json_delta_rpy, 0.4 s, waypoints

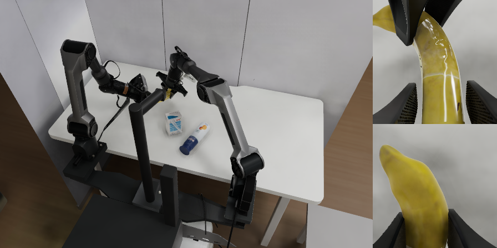R 377 100 97, 9 27 -96, -31 -91 -28, 31. L 315 158 100, 42 -70 -58, -84 -54 5, 40. Camera -629 -276 1030, 66 19 -73, 28 -96 0

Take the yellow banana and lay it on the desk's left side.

{"right": {"position": {"x": 0.3, "y": 0.1, "z": 0.1}, "grip": 0.24}, "left": {"position": {"x": 0.0, "y": 0.4, "z": -0.7}, "rotation": {"roll": 0.1, "pitch": 0.0, "yaw": 0.0}, "grip": 0.19}}
